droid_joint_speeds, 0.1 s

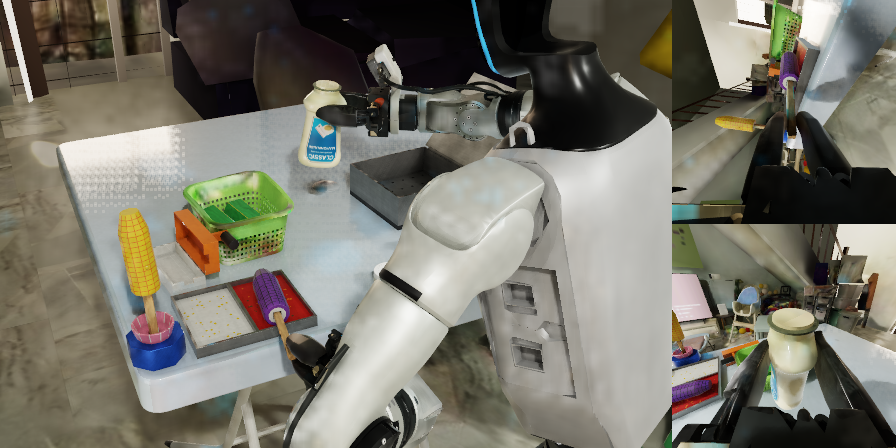R joints -54 -62 44 25 73 -11 24, 430 -166 184, 83 56 -3, 56 -83 0, 44. L joints -22 47 -80 -19 16 52 61, 233 105 27, 98 -18 -8, -10 -13 -99, 9. Camera -261 594 571, 58 -66 -48, -75 -66 0

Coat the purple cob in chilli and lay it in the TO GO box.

[0.00, 0.00, 0.00, 0.00, 0.00, 0.00, 0.00, 1.00, -0.05, -0.24, -0.17, 0.33, 0.30, 0.46, 0.12, 1.00]
